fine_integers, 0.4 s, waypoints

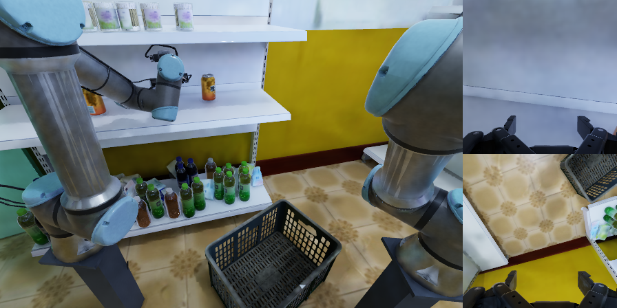R 375 -547 929, 49 0 -87, 1 100 1, 88. L 547 357 819, 84 36 -41, 42 -91 6, 88. Camera -347 15 1086, 82 7 -57, 9 -100 0
37475,-54747,92877,206,26326,38,8759,54683,35692,81921,-24219,-5767,-15923,8758

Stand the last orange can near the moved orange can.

37475,-54748,92880,205,26326,37,8760,57208,20074,80495,-25433,-2015,-16750,8760
